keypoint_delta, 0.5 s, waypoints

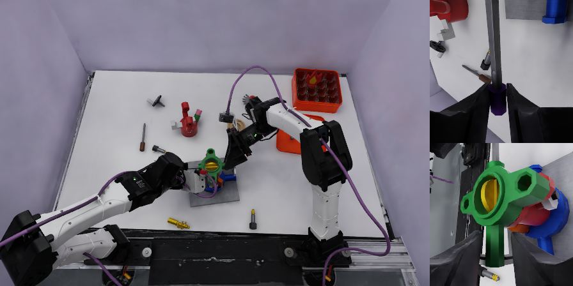R 40 839 422, -84 36 -41, -3 71 70, 32. L -141 846 405, 26 73 63, 5 64 -76, 17. Camera 965, 0 86 51, 100 0 0

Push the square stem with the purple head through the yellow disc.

R500498502501500495501505502 L500499501501490511502511486
